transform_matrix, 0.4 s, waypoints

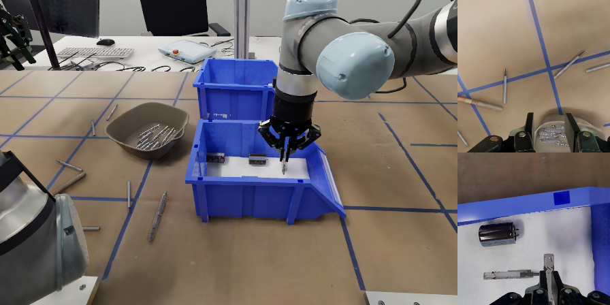R 376 -116 104, 1 0 -100, -11 -99 0, 9. L 530 522 254, 0 -23 -97, 97 -26 6, 34. Camera -68 -18 508, 74 5 -67, 5 -100 -2
right matrix: 0.994 -0.111 0.005 0.376 -0.111 -0.994 -0.001 -0.116 0.005 0.000 -1.000 0.104; gripper: 0.009
left matrix: 0.262 0.965 -0.004 0.530 0.940 -0.256 -0.227 0.522 -0.220 0.056 -0.974 0.254; gripper: 0.034

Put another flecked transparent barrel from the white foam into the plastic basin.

right matrix: 0.994 -0.111 0.006 0.378 -0.111 -0.994 0.001 -0.115 0.006 -0.001 -1.000 0.145; gripper: 0.000
left matrix: 0.262 0.965 -0.005 0.530 0.939 -0.256 -0.228 0.522 -0.221 0.055 -0.974 0.254; gripper: 0.033
